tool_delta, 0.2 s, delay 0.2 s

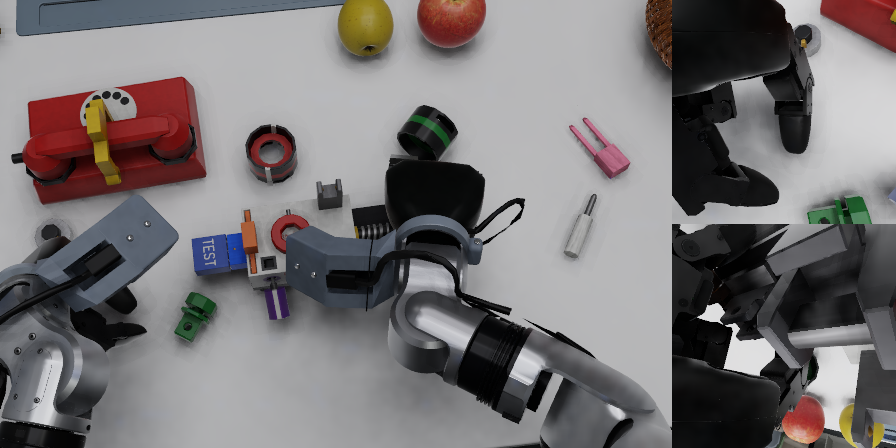R 68 758 263, 3 100 -1, -12 1 99, 65, tips 0 43 130, -2 119 125, -41 42 60. L -188 739 175, 53 81 -26, 33 -48 -81, 28, tips 5 -65 119, 1 -107 125, -40 -49 61. Camera 776, 0 94 34, 100 0 0

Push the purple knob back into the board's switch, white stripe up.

R485503500498496505485t500500500i500499500 L500500500500500500506i500501500m500500500
